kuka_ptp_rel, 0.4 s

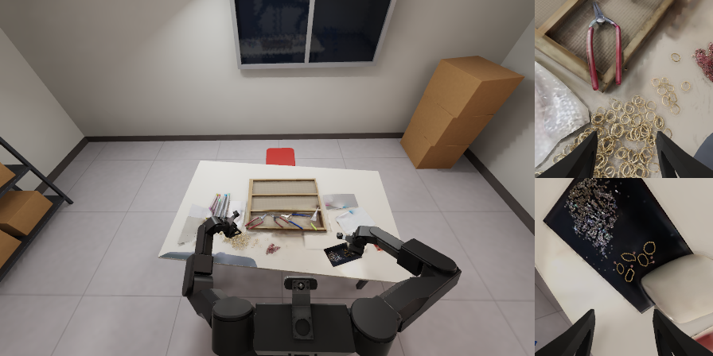R joints -70 59 94 -88 -66 33 64, 398 -338 83, -1 2 -100, 92 -40 -1, 48. L joints 37 -34 -15 61 56 -59 -73, 516 282 97, 26 -55 -79, -83 -55 11, 50. Camera -122 73 1216, 68 3 -74, 1 -100 -3

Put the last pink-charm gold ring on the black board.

R: PTP_REL {A1 -0.25, A2 -0.05, A3 0.33, A4 0.10, A5 -0.07, A6 -0.01, A7 -0.14}
R: GRIP(49.8)
L: GRIP(49.8)
